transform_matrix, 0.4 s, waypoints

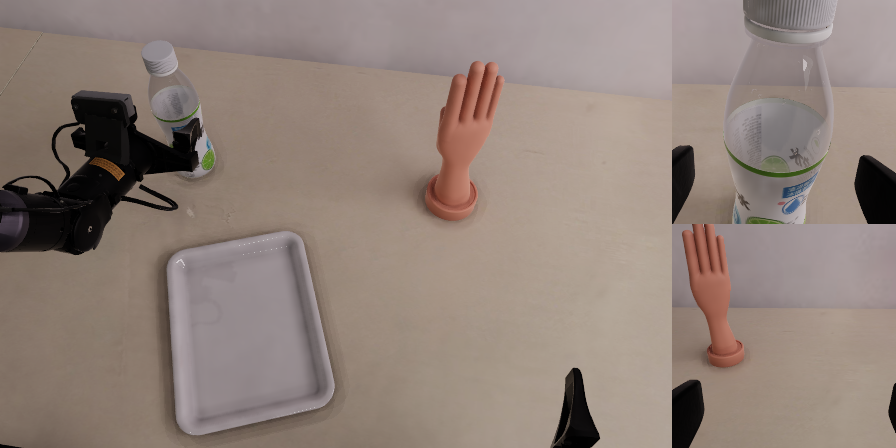R 176 -295 201, 98 6 -17, 5 -100 -1, 100. L 457 272 141, 96 -7 -28, -7 -100 1, 91. Camera -8 -58 694, 53 10 -84, 19 -98 0
right matrix: 0.166 0.055 0.985 0.176 -0.001 -0.998 0.056 -0.295 0.986 -0.010 -0.165 0.201; gripper: 0.100
left matrix: 0.283 -0.070 0.956 0.457 -0.014 -0.998 -0.069 0.272 0.959 0.006 -0.284 0.141; gripper: 0.091

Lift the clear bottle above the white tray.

left matrix: 0.286 -0.069 0.956 0.497 -0.018 -0.998 -0.066 0.272 0.958 0.002 -0.286 0.129; gripper: 0.090
